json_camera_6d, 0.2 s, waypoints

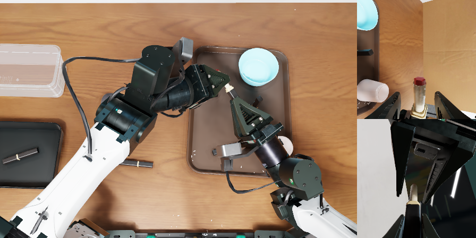R 122 -32 672, -57 -82 -2, 21 -12 -97, 14. L 87 -76 668, 84 -24 49, 43 -26 -86, 30. Camera 908, 0 -34 -94
{"right": {"position": [0.122, -0.032, 0.672], "rotation": [-0.797, 0.555, -0.240, 0.210, -0.118, -0.971], "gripper": 0.014}, "left": {"position": [0.087, -0.076, 0.668], "rotation": [-0.333, -0.935, 0.121, 0.430, -0.265, -0.863], "gripper": 0.030}}

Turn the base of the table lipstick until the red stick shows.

{"right": {"position": [0.122, -0.032, 0.672], "rotation": [-0.823, 0.565, -0.060, 0.062, -0.016, -0.998], "gripper": 0.000}, "left": {"position": [0.087, -0.076, 0.668], "rotation": [-0.332, -0.936, 0.119, 0.432, -0.263, -0.863], "gripper": 0.030}}
